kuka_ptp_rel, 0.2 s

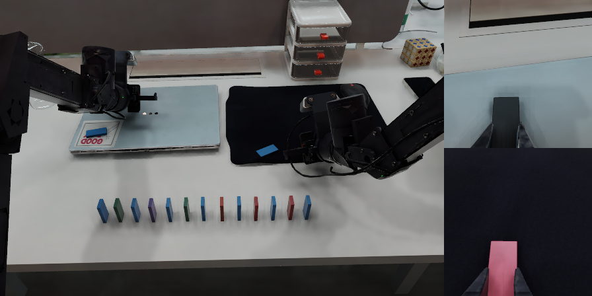R joints 17 111 47 30 7 4, 454 -172 14, 80 14 -58, 18 -98 1, 19. L joints -6 133 93 7 3 1, 625 231 35, 80 -12 -59, -15 -99 0, 19. Camera -100 35 520, 74 -2 -68, -5 -100 -3

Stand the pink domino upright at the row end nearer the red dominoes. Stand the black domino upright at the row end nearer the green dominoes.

R: PTP_REL {A1 0.27, A2 -2.95, A3 1.12, A4 -6.34, A5 0.52, A6 2.89}
R: GRIP(0.0)
L: PTP_REL {A1 0.07, A2 -2.36, A3 -0.62, A4 -3.16, A5 -0.10, A6 -1.97}
L: GRIP(0.0)
